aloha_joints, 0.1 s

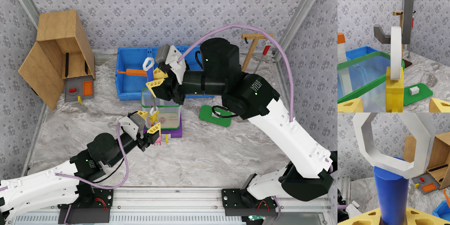R joints 49 80 104 -41 -25 -9, 202 38 471, 23 93 -27, 97 -23 2, 16. L joints -62 46 22 23 -16 -1, 198 50 271, 72 -70 -1, -70 -72 1, 51. Camera -153 -5 943, 49 0 -87, 0 -100 0
[-1.076, 0.798, 0.391, 0.406, -0.283, -0.011, 0.55, 0.857, 1.400, 1.814, -0.714, -0.443, -0.163, 0.17]

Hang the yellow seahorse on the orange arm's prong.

[-1.049, 0.855, 0.425, 0.478, -0.248, -0.004, 0.55, 0.855, 1.406, 1.816, -0.709, -0.444, -0.165, 0.00]
